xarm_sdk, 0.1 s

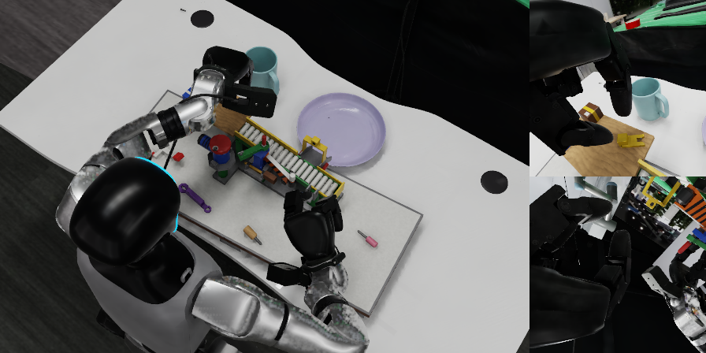R 306 -107 184, 88 28 -39, -2 83 55, 21, tips -9 69 131, -7 100 128, -48 45 62. L 430 147 181, 6 3 -100, -100 -2 -6, 22, tips 6 -74 130, 7 -99 129, -40 -46 63. Camera -286 -384 1383, 42 27 -86, 55 -84 0
right.set_servo_cartesian([306.4, -107.4, 184.2, 125.5, 47.2, 135.2])
right.set_gripper_position(179)
right.move_thumb(-9.1, 68.9, 130.7)
right.move_index(-7.2, 100.3, 128.2)
right.move_middle(-47.7, 45.3, 62.5)
left.set_servo_cartesian([430.4, 147.0, 181.5, -176.5, 1.4, -89.0])
left.set_gripper_position(186)
left.move_thumb(5.6, -73.9, 130.1)
left.move_index(7.1, -99.1, 129.0)
left.move_middle(-40.0, -46.1, 63.0)

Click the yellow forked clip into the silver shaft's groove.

right.set_servo_cartesian([306.3, -107.4, 184.0, 125.5, 47.1, 135.3])
right.set_gripper_position(219)
right.move_thumb(-9.1, 69.2, 130.7)
right.move_index(-7.2, 100.1, 128.1)
left.set_servo_cartesian([433.9, 152.4, 175.5, -178.1, 1.4, -83.4])
left.set_gripper_position(237)
left.move_thumb(5.7, -74.7, 129.9)
left.move_index(7.1, -99.0, 129.0)
